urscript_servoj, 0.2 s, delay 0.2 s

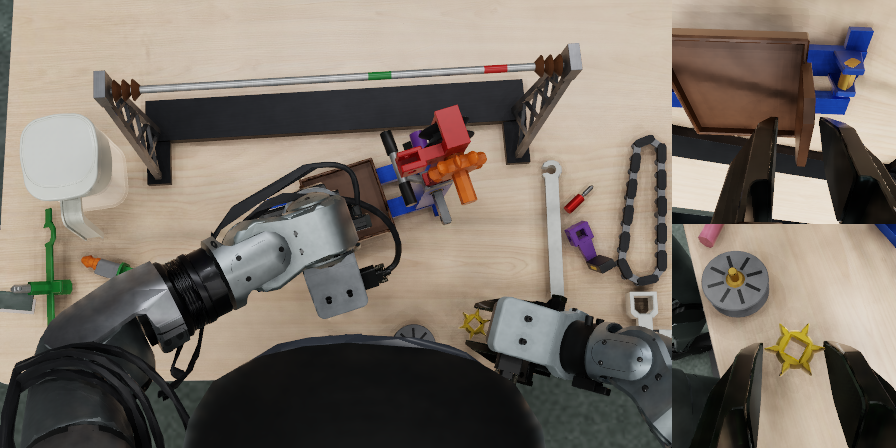R joints -6 -45 33 12 2 -14 39, 150 -127 46, 20 67 -71, 96 -27 2, 32. L joints -49 26 -64 11 66 -5 -73, 261 47 59, 27 8 -96, -32 95 -2, 23. Camera 109 20 821, 18 0 -98, 2 -100 0
servoj([-0.0991, -0.7771, 0.5746, 0.2180, 0.0313, -0.2435, 0.6784]) # right
rq_move(155) # right
servoj([-0.8637, 0.4586, -1.1158, 0.1925, 1.1592, -0.0933, -1.2728]) # left
rq_move(182) # left

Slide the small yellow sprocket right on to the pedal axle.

servoj([-0.0316, -0.8363, 0.5871, 0.1507, -0.2399, -0.4004, 0.4751]) # right
rq_move(255) # right
servoj([-0.8708, 0.5707, -1.0464, -0.0368, 1.0880, -0.0969, -1.4024]) # left
rq_move(180) # left
